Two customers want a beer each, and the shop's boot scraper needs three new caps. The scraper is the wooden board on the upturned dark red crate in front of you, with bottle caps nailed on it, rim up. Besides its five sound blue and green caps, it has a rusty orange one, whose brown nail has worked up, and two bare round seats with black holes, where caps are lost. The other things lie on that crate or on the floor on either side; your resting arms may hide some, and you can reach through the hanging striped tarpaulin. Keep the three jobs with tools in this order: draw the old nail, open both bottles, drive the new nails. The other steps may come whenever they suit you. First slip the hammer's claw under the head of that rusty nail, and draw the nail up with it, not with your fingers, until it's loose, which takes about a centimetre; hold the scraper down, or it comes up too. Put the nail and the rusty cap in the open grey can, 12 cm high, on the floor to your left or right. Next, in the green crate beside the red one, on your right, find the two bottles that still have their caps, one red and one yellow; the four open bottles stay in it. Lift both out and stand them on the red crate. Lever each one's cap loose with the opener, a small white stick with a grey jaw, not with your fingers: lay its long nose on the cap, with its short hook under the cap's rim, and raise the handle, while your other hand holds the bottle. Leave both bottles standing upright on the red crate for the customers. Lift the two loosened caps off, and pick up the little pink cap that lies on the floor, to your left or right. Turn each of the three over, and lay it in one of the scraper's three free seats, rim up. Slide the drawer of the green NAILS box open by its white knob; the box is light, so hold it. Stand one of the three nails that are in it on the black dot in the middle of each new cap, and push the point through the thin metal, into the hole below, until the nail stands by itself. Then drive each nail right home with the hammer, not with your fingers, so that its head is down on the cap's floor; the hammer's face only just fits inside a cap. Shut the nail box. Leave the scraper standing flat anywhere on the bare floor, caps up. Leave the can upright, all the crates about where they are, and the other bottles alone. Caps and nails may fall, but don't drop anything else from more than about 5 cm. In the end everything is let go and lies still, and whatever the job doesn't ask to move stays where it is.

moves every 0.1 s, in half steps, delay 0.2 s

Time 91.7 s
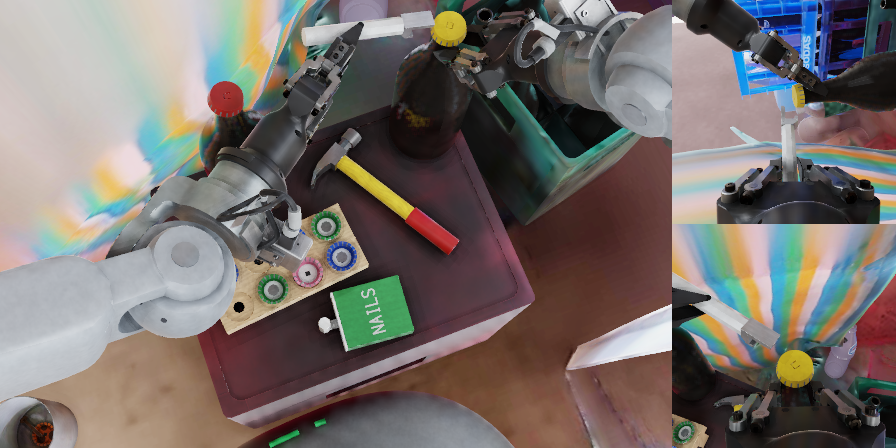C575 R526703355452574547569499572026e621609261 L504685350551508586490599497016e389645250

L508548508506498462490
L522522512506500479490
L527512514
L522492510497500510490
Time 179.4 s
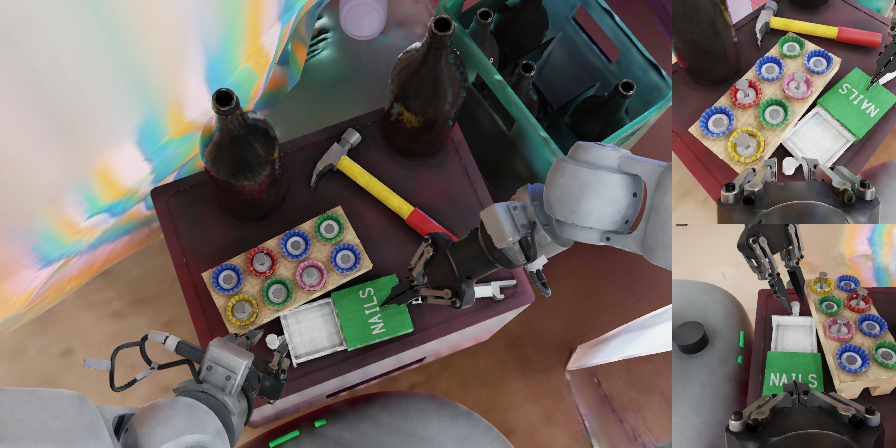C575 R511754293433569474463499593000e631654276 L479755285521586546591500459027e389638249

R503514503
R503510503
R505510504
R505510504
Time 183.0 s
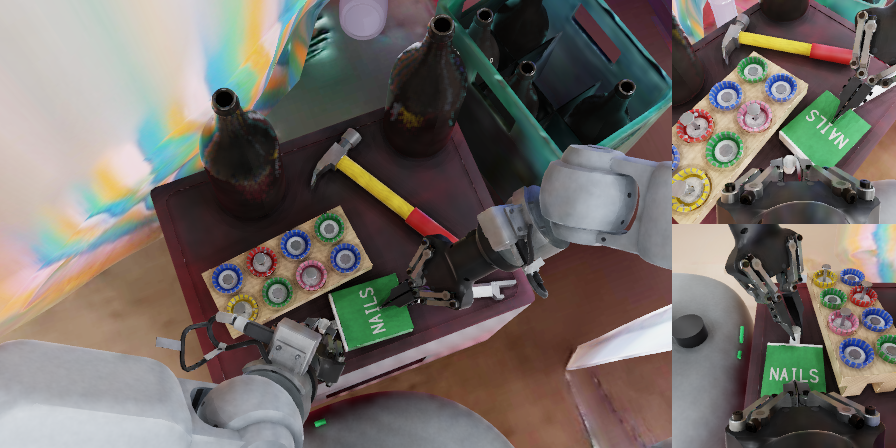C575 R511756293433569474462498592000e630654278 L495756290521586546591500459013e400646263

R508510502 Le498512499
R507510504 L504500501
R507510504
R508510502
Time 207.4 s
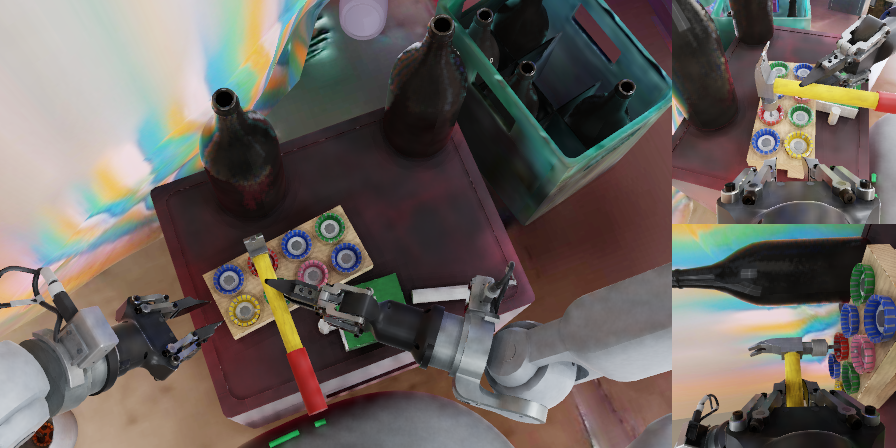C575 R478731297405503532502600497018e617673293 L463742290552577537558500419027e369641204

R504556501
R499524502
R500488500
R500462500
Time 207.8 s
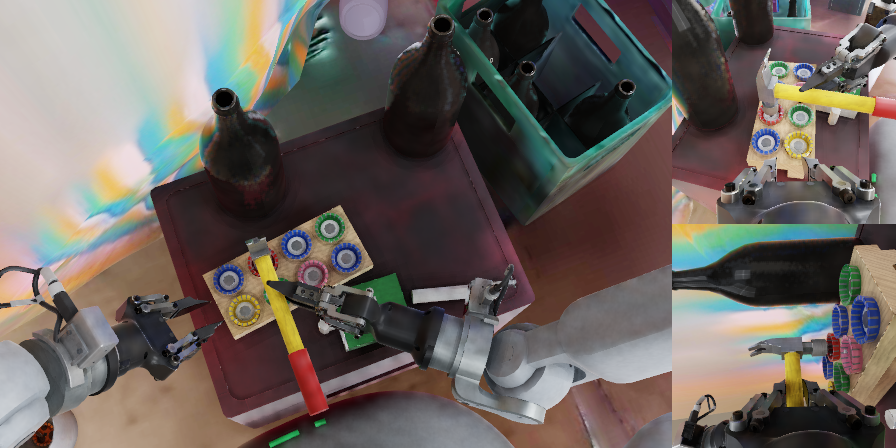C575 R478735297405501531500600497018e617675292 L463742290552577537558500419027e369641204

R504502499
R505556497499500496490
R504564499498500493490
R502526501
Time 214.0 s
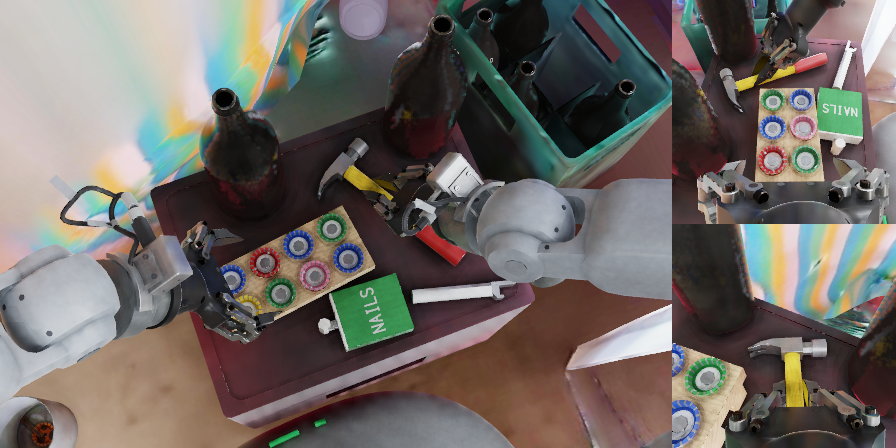C575 R507760335451577541564500577018e624660286 L477740301550582527547500412096e382626232

R496496501
R496496501
R496496501
R496494501
R496494501
R498496501
R498496501
R498496501
R498496501
R498496501500500500520
R498496501500500500520
R498498501500500500516
R501500498500500500505
hold
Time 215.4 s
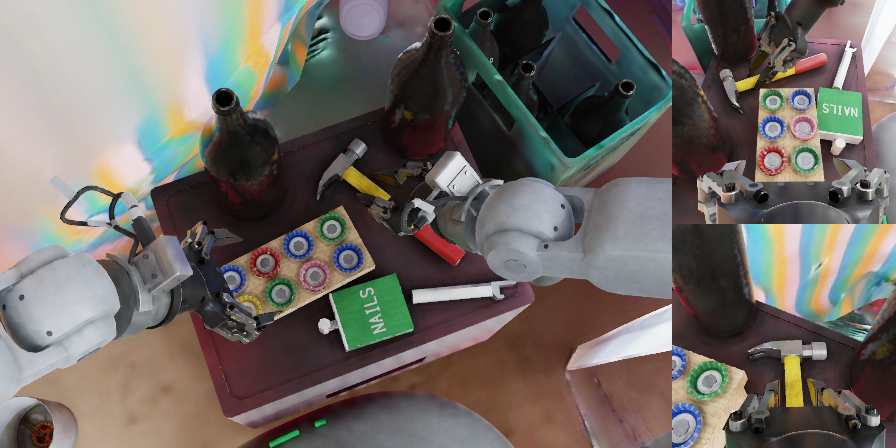C575 R507759335450576541564500577035e624660286 L477740301550582527547500412096e382626233

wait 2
R521470483 L507512504
R541440466 L516524509
R549424460 L526538511
R549422460 L529542516501502498500
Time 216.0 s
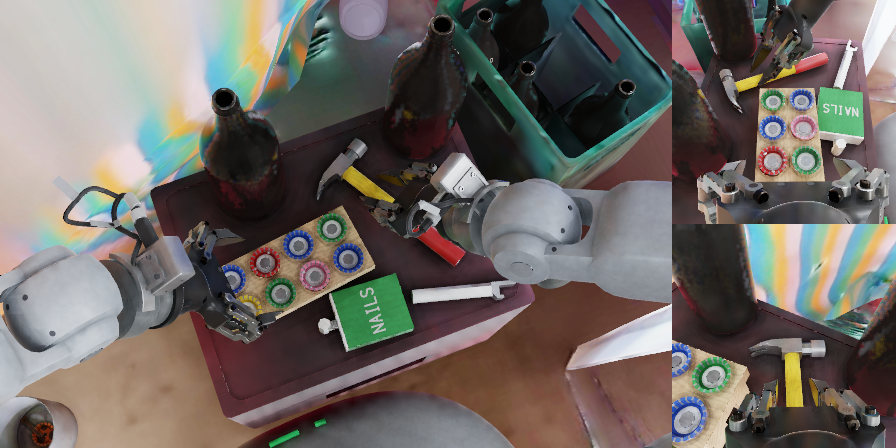C575 R511754331450577541563500578036e628660280 L478743301550582527547500412096e383628235

R529452479 L525538513
R509482496 L517530513
L514520510
L510514509
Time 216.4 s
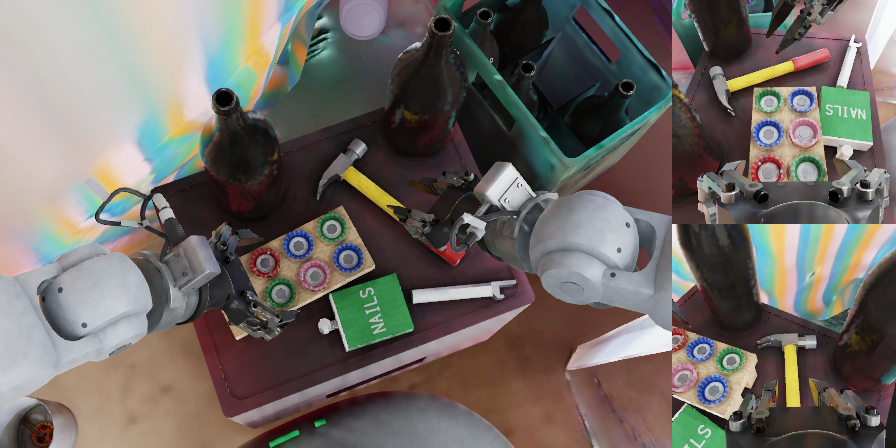C575 R517744326450576541564500577036e636659266 L483750304551582527546500411096e386632243

L506508508e500516508
L505506505e497514503
L503504505
L499502504
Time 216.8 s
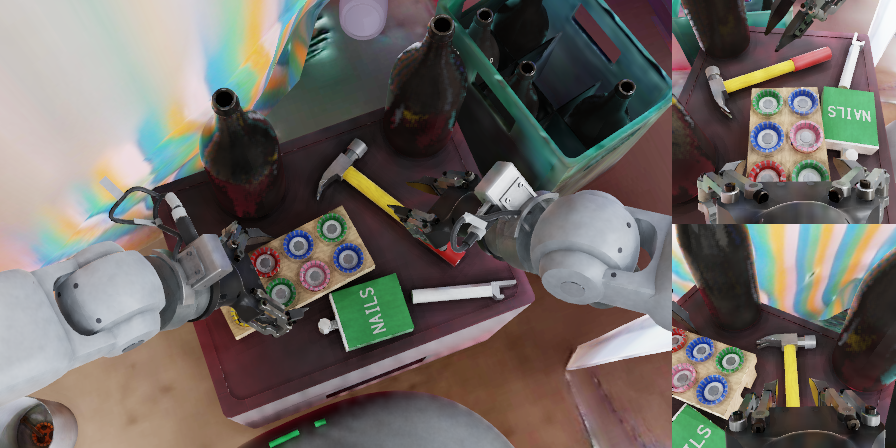C575 R517744327450576541564500577036e636659265 L485752305551582526546500411096e387634245

hold
hold
hold
L499500502500500500460
L499500502500500500460
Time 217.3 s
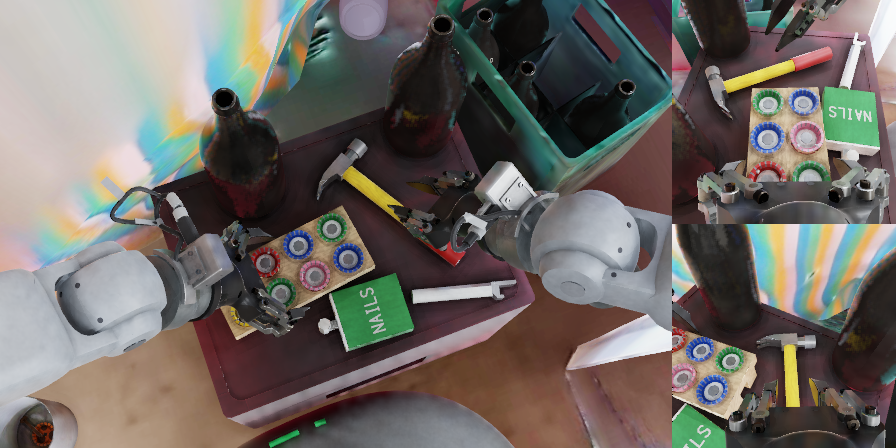C575 R517744327450576541564500577036e636659265 L485753305551582526546500411096e387635245

L500500500500500500460
L500500500500500500460
L500500500500500500460
L500500500500500500460
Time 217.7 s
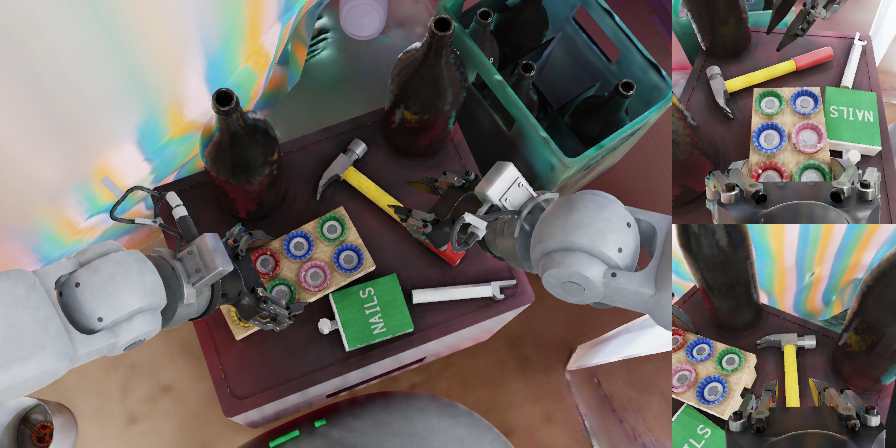C575 R517744327450576541564500577036e636659265 L485753305551582527546500411086e387635245

L500478500
L500458500
L481430493502494499490
L461416483502488499490
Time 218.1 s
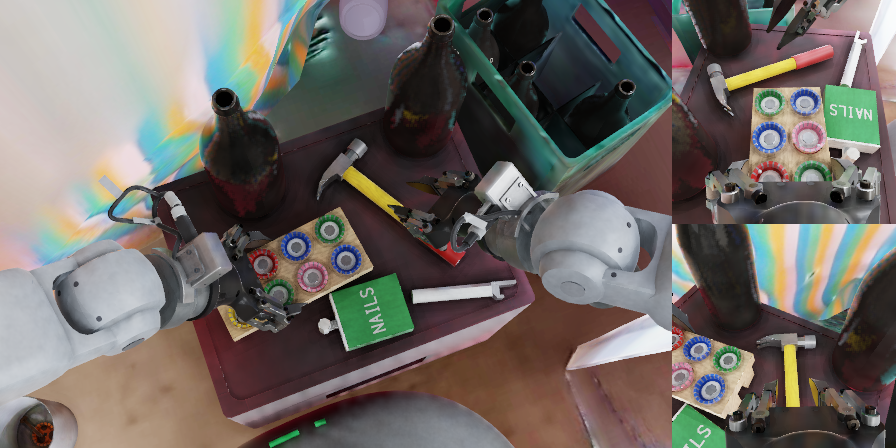C575 R517744327450576541564500577036e636659265 L484750305550583526547500412086e385633241

L423450462501480498490
L397486444501476498490
L381508434498478499490
L389504436501482498490
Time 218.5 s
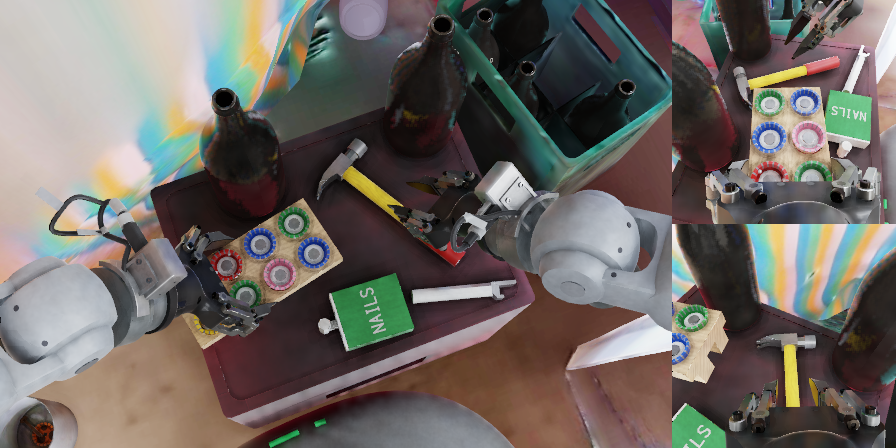C575 R517744327450576541564500577036e636659265 L468740298545583533559500419086e377630221

L392508434501486498490e467558329
L394514433499490498490
L400528433501494498490
L404540436501494496490
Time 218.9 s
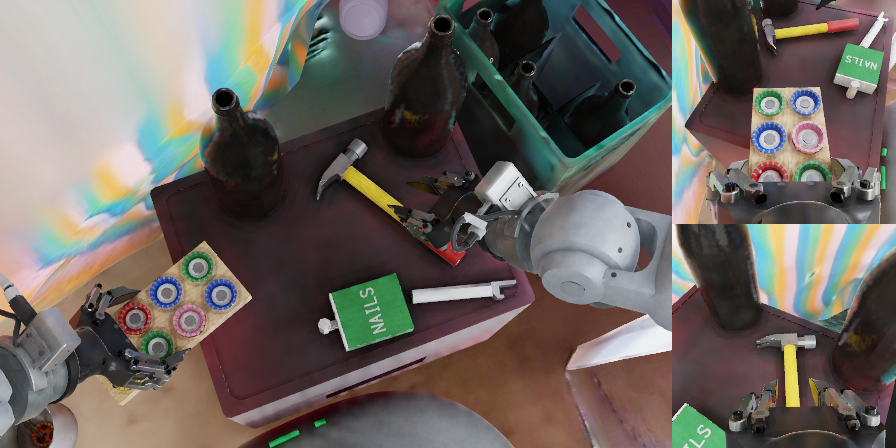C575 R517744327450576541564500577036e636659265 L444743284542583537566500425086e371644187

L427570440499490496490
L449590451502486494490
L473610455501486496490e524518457
L487622463501482498490e490464507
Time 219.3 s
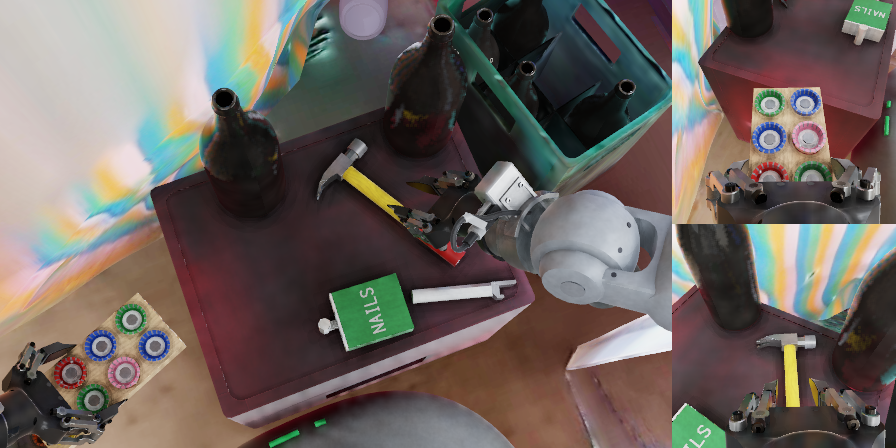C575 R517744327450576541564500577036e636659265 L427757271540583539570500428086e376668159

L500630465498482499490
L508636465496480499490
L508636473496480499490e559632454
L512634478499478498490e588654439
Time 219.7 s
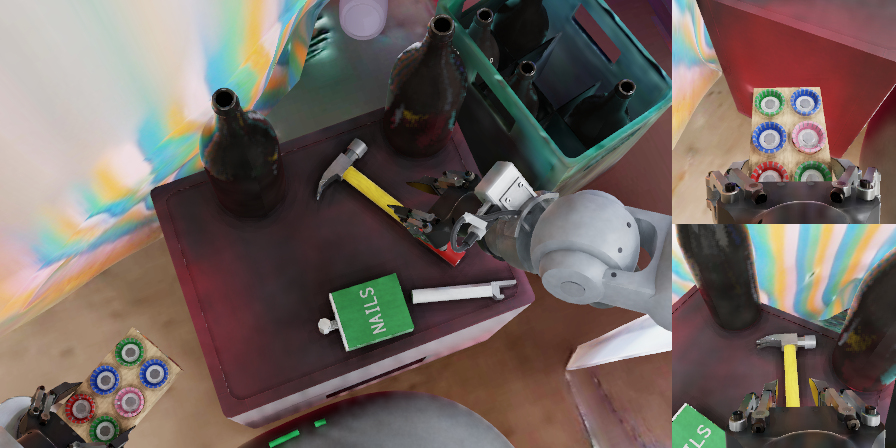C575 R517744327450576541564500577036e636659265 L425784265534582545579501439086e380676155

L508628486501476496490
L499630487501478498490
L497628487500482500490e600608476
L497624487501482498490e604598485
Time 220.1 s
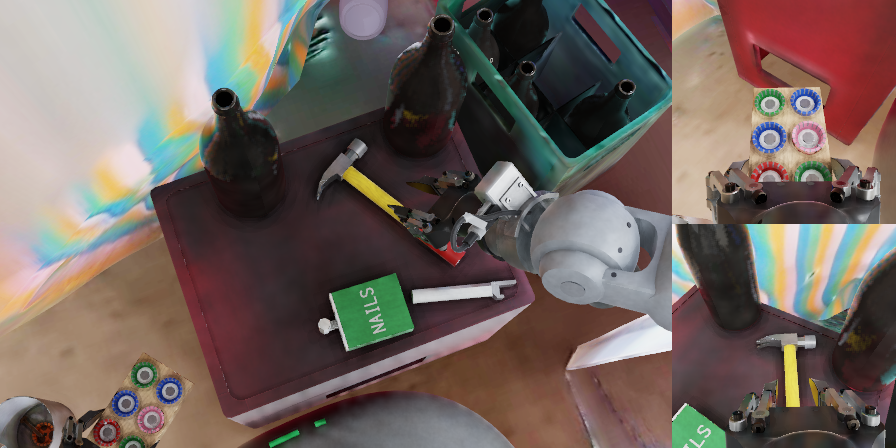C575 R517744327450576541564500577036e636659265 L427811261527582550587500451086e395700148

L495602495501488498490
L492586500
L495552505e549546512
L499528502e545532502
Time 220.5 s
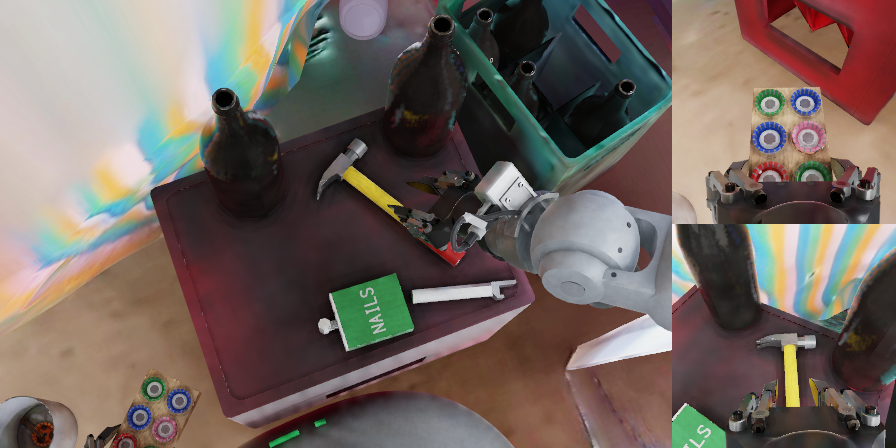C575 R517744327450576541564500577036e636659265 L426833259524582552591500458086e411716146

L496508507
L496504507
L500500508e525514501
L500496508e523512498
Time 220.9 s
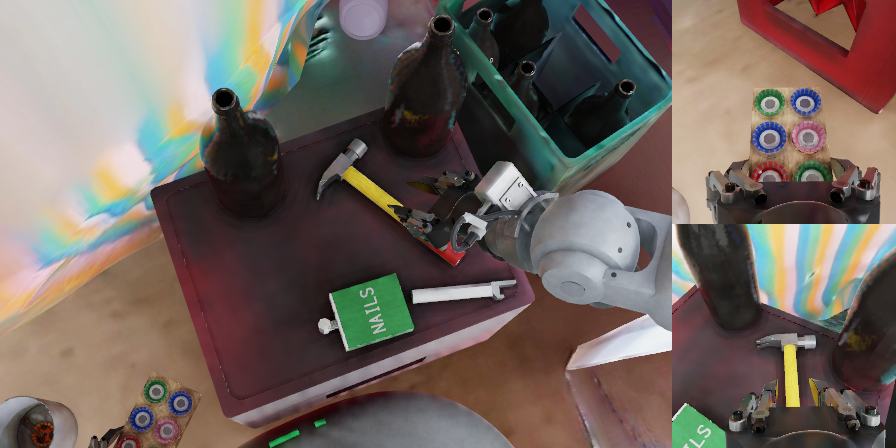C575 R517744327450576541564500577036e636659265 L426838258524583551591500459086e418721147

L501496504
L499496504
L499496504
L499496504
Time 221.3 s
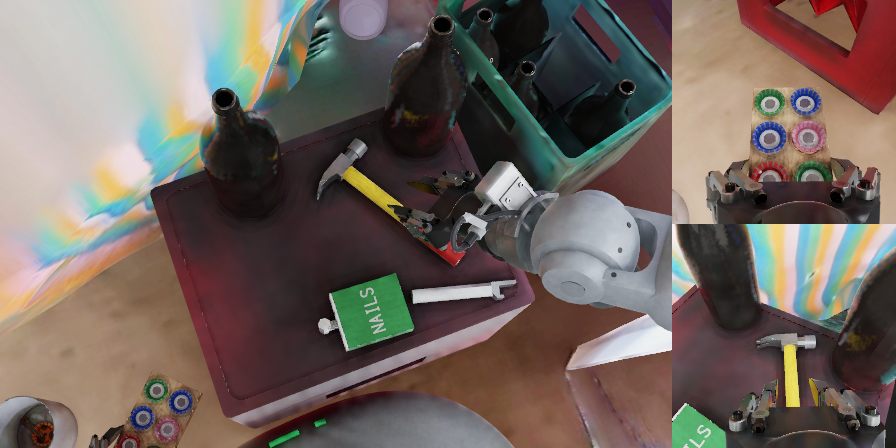C575 R517744327450576541564500577036e636659265 L426838258524582551591500458086e420722147

L499496504
L501496504
L500496506
L501496504
L499498504
L499498504
L501498504
L501496504
L499496504
L499496504500500500514
L501496504500500500512
L501496504500500500510
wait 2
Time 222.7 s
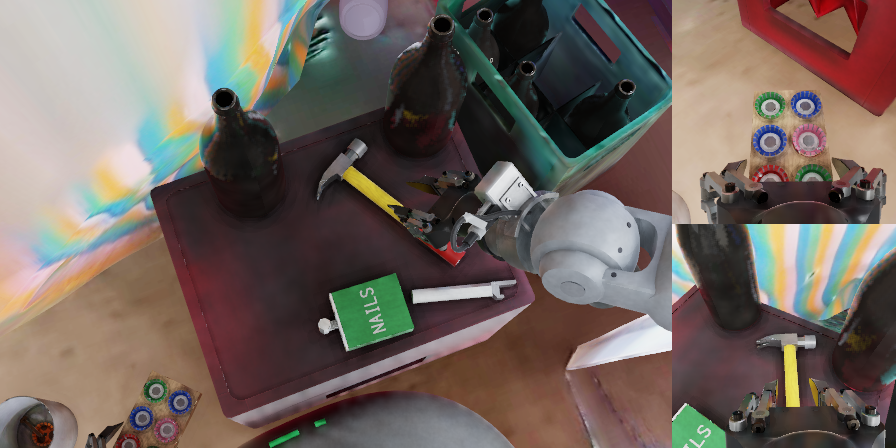C575 R517744327450576541564500577036e636659265 L426837259524582552591500459096e420722146

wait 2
L491468481
L483436458
L475420447e512448435
L480418451e520450437
